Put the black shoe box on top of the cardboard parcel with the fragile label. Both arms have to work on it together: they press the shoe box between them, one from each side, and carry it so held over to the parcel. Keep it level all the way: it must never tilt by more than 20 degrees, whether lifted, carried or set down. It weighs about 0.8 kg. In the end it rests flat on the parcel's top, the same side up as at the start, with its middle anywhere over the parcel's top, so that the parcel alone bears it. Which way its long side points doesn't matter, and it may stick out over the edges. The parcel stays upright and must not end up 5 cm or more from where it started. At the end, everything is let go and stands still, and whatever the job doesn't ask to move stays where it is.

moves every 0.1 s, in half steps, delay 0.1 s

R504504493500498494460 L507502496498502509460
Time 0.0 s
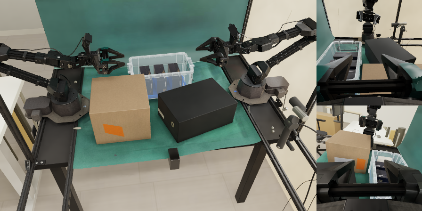C543 R545659500401505484484483597061 L462659490599503515515495401061

R507506486501494489460 L514504490498504517460
R512510476501490481460 L526500481497508528460
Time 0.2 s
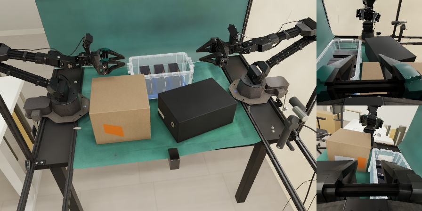C543 R545662499402510483482483597029 L462661490599508515515494401027

R518506473503488479471 L537498474497512536473
R523504469502488475484 L544500470498512540487
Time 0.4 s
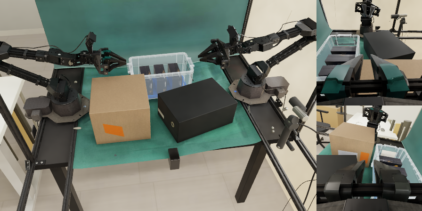C543 R547664497404517480477482596001 L465662488598519511513495401000

R527502468500486475500 L544502470498510542500
R529504470499486473500 L546504470500506541500
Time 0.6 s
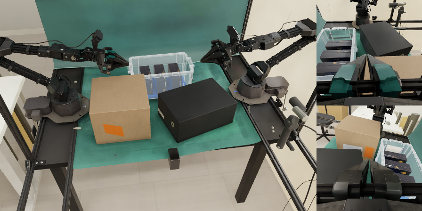C543 R550666494406526476472484594000 L468663486594532508510494401000

R531508469499484473500 L546506470505504542500
R534508471501484473500 L546508470508500541500
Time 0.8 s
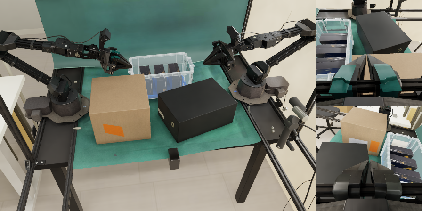C543 R553668491410535472466486593000 L472665483589545507510495401000

R536508472499484473500 L546506472508496541500
R537506474501486473500 L546508472510492539500
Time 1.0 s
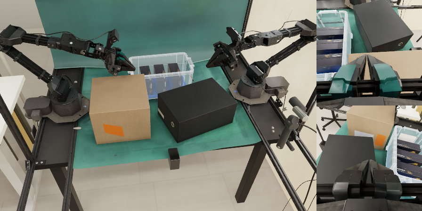C543 R556670489415543469460488591000 L475667481582557509512498401000

R539506474502488475500 L544510472510490539500
R539508476502492477500 L543510475509486537500
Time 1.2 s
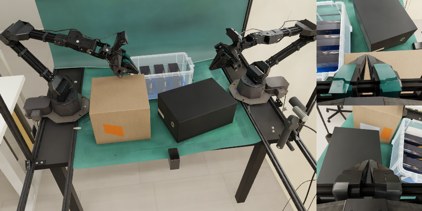C543 R560672487421551466456492590000 L479669478573567513515503401000

R540510477502494477500 L541510475509484537500
R538510480505496478500 L541510475511484534500
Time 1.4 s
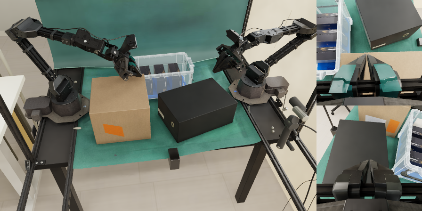C543 R564674485426558465454495589000 L482672476563576518519508402000

R537512484507500478500 L541512473511484534500
R539512484507502480500 L543512475513484534500
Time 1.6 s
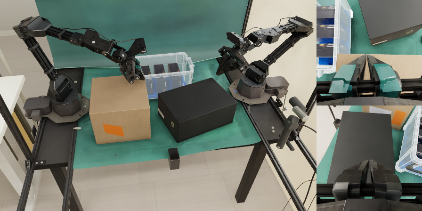C543 R568676484431564466454498589000 L485674474552582523522514403000

R540514486507504480500 L541514475513484534500
R540516486509504479500 L543516473513486534500
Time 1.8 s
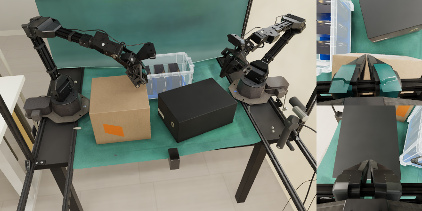C543 R573679482437571469455500589000 L490678472537588531525522406000

R540518488509504479500 L542518471513488534500
R540522488509502479500 L541520473513492534500
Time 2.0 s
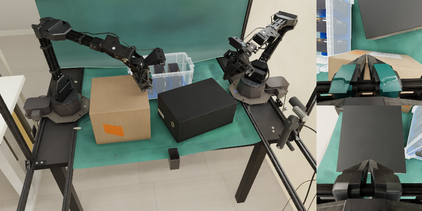C543 R576681481441575471456500590000 L492681470528590534525528407000

R536522489510502481500 L535518475510496531500
R526516489507502486500 L528510479508498523500
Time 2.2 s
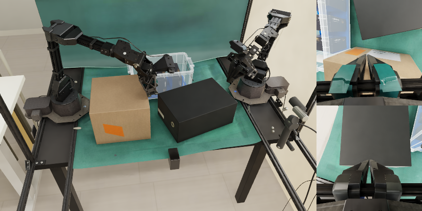C543 R581685480447581474456500590000 L496686468515591539522535409000

R518512491504502493500 L523504484506498509500
R513510493 L519500485504498501500
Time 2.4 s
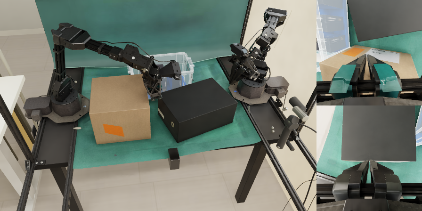C543 R582686479449582475457501590000 L497688467511591540521537410000

R511512495 L517496485
R510514498 L516492490503500495500
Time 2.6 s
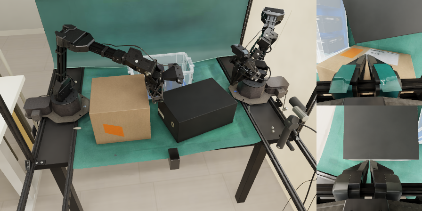C543 R584687479449582475457501590000 L498690466509591541521538410000

R508514498 L515490492505498495500
R506512499 L515488492505498495500
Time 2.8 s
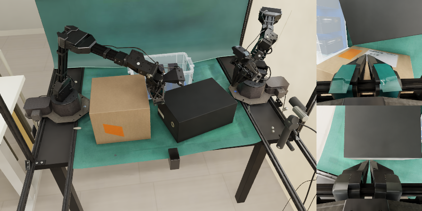C543 R585688478449582475457501590000 L499691465509590542520539410000

R504512501 L513488493503498495500
R506512500 L513488495502500493500
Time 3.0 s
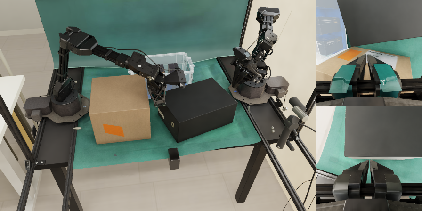C543 R585689478449582475457501590000 L499693465507590543520541411000

R502508500 L511484495502500493500
L509478494502500491500
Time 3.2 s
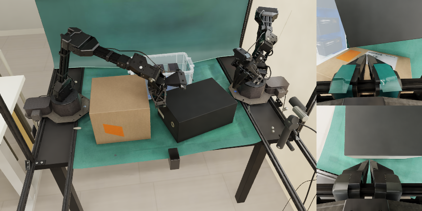C543 R586690478449582475457501590000 L500694465507590544520542411000

L507474496500500492500
L505474497500498492500
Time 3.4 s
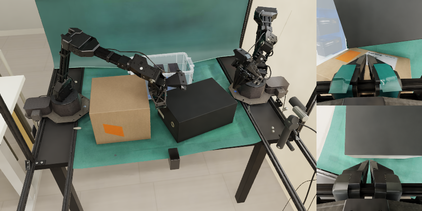C543 R586690478449582475457501590000 L500694465507590544520542411000

L505474497500500492500
L506474499500500492500
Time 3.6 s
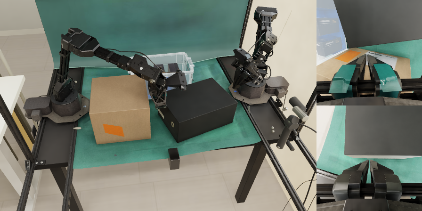C543 R586690478449582475457500590000 L500694465508590544520542411000

L503476497499500494500
L503480497
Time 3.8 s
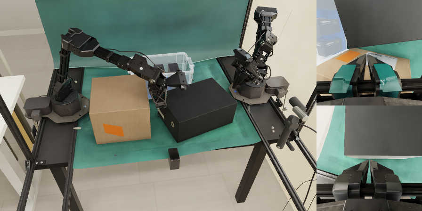C543 R586690478448582475457500590000 L501693464509589544521542411000

L502484500
L500490500
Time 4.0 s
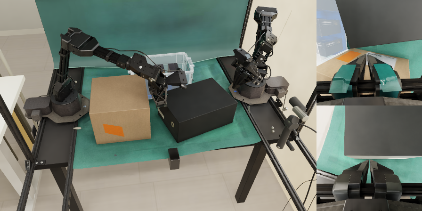C543 R586690478448582475457500590000 L501691464510590544521541411000

L500496500
hold
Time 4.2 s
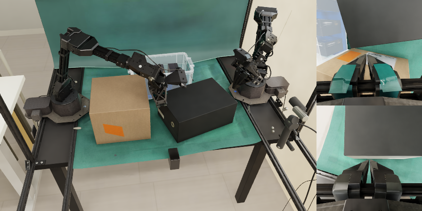C543 R586690478448582475457500590000 L501691464510590543521541411000

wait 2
R498520500 L500524502
R496538501 L499548504
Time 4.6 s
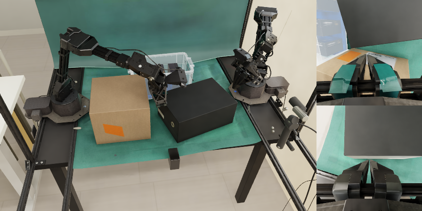C543 R586691478448582475457500590000 L501691464511590543522540411000

R494556500 L498576507
R494560500500502498500 L496586507
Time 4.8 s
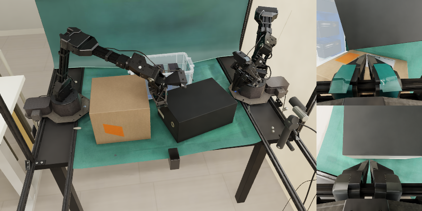C543 R585696478448582475457500590000 L502695464513590542522539411000

R496548499 L496578507
R496542499 L494570510503500505500
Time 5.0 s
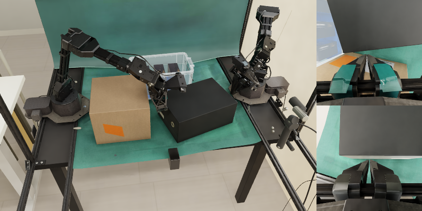C543 R585701478449582475457501590000 L502700464513590542522539411000

R495538497 L494564508503498505500
R496532499 L494558510501498506500
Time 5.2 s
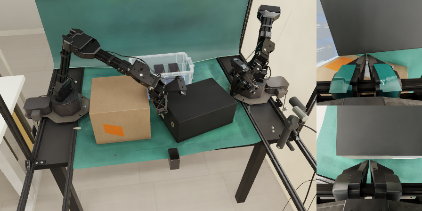C543 R584705477449582475457501590000 L502704464513589543523539411000

R493518498 L494544508501498506500
R491508496 L494530510
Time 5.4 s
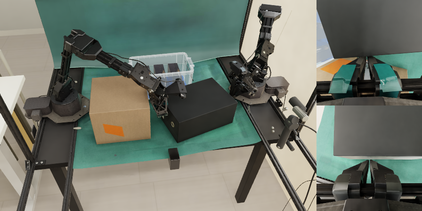C543 R584706477449582475457501590000 L503706464513589543522539411000

R487500497 L497522511502500501500
R487498497 L502518514504498499500
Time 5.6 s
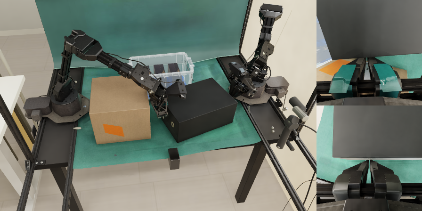C543 R583707477449582475458501591000 L503706464514589543522539411000

R491496496 L501518512
R493492496 L505512513504500499500
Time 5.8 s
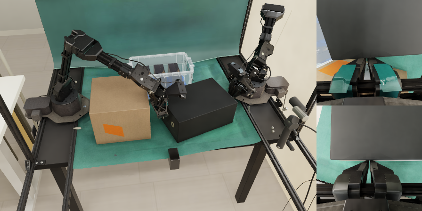C543 R582707477449583476458501591000 L503706464514589543524539411000

R490490494 L508512516503500497500
R490486494 L511510520503500495500
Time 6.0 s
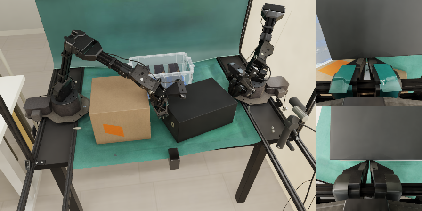C543 R582707477450583476458500591000 L503706464515589543524539411000

R490488494 L511508520503502495500
R490486494 L511508520
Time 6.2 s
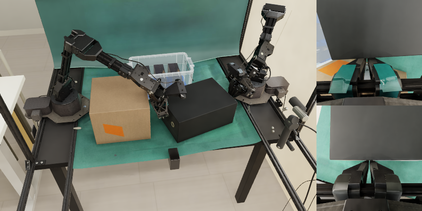C543 R582707477450583476457500591000 L503706464516589544525539411000

R488488495 L511508518
R488486495 L511508520
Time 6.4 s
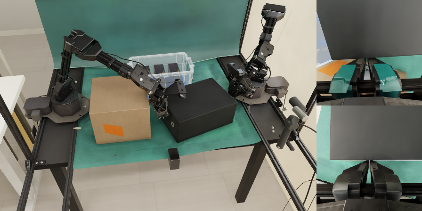C543 R582707477450584476458501591000 L503706464516589543525539411000

R490486494 L511508520
R490486492 L511508520
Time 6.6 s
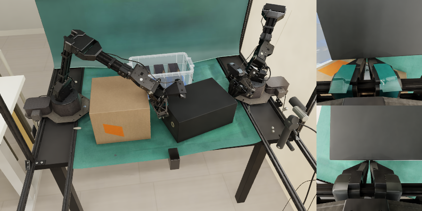C543 R582707477451584476458501591000 L503706464516589543525539411000

R490486494 L511508518
R490486494 L511508518
R490486494 L511508520
R490488494 L511508520
R490488494 L511508520
R490486494 L511508518
R490486494 L511508520
R490486494 L511508520
R490486494 L511508520
R486480493 L520492522
R483472492 L530476521
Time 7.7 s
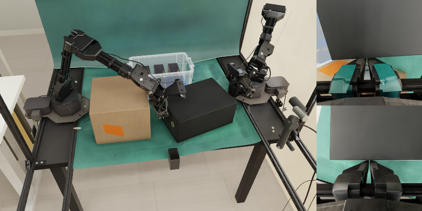C543 R582707477451584476457500590000 L503706464516589543525539411000

R483460490 L535460522
R481450490498502507500 L540450527
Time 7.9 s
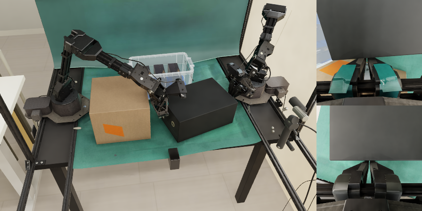C543 R583707477452585477457500590000 L504704463515589543523539411000

R479438491496502509500 L537450532503498495500
R476428488493500512500 L534450537504498493500
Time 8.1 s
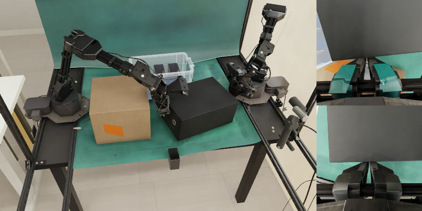C543 R583706478454586480458499591000 L505700463515589543523539411000

R478416487491500513500 L535448539503498489500
R476406486489498515500 L537440538505500486500
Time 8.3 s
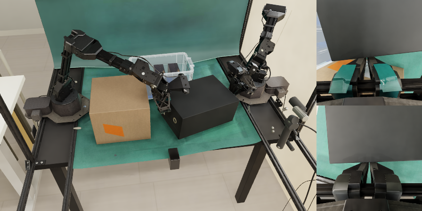C543 R584703478454587480459499591000 L506697463514589543523540411000

R476394488490498517500 L537422540505500478500
R477386489488498519500 L538410542506500474500
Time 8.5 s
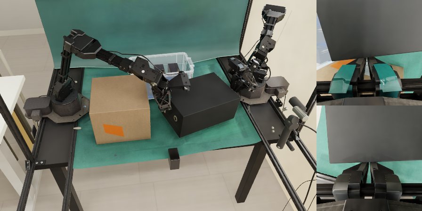C543 R584698478454587480458499591000 L506693462516589543524539411000

R477374491489500521500 L539394540507500463500
R476364494488500524500 L538388542510498458500
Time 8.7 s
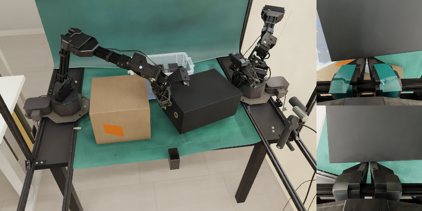C543 R585691478453586479458500591000 L507686463522587544526538411000

R472354495488500524500 L529376540509498454500
R467350498490500525500 L522374536511500454500
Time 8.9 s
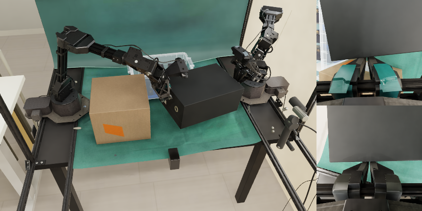C543 R585682477452584476458501591000 L507678463530584544530536412000

R455350501491502523500 L510374539510498458500
R449354503493502522500 L500378541510498465500
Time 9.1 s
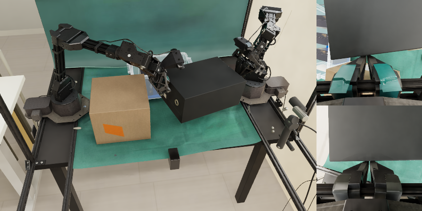C543 R584672477450583474456502590000 L507667462540580544533533411000

R431362503494504518500 L483392539511496477500
R417370505496506516500 L469398539509496485500
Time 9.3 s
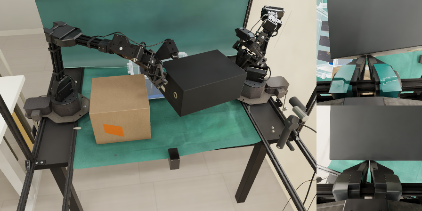C543 R580660476449582472454501589000 L502656462545577545534531411000

R407392507495508514500 L459418533508496490500
R403408506495508514500 L458434529508496490500
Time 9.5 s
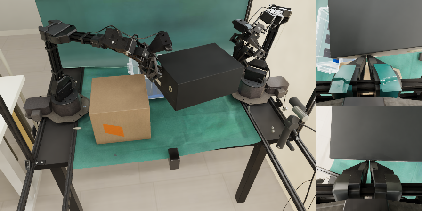C543 R576655476449582473454501589000 L498651462546577545535531411000

R411424506493506514500 L466450527508498492500
R406434503493504514500 L461472524509498496500
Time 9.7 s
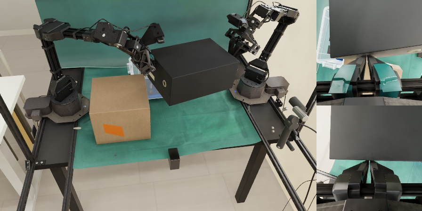C543 R570651476450582473454501589000 L492645461548576543535529411000

R400440503494504516500 L454484522509498496500
R402444504494504516500 L457490519510498498500
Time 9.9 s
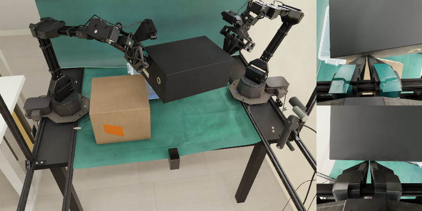C543 R562648476450582473454501589000 L484643461549576543534529410000

R400448505494502516500 L456496515510500498500
R396450506494500516500 L452504514512500497500
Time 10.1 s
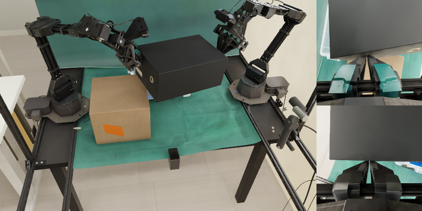C543 R557647476451582472453502588000 L480642460549576542533529410000

R401452507494500516500 L456506513512500497500
R400454505492500517500 L455510511512500497500
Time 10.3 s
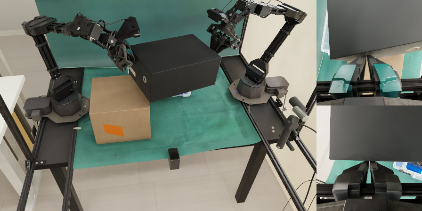C543 R550647476452583472452502587000 L473641459550576541531528409000

R396456504492500517500 L453512512512500497500
R402456504492500518500 L457514511512498497500
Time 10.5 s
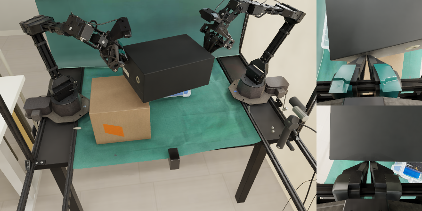C543 R543647475453583471450502587000 L466642458551576540529528409000

R402458504492500518500 L457516511512498497500
R398460503492500518500 L454518508514498497500
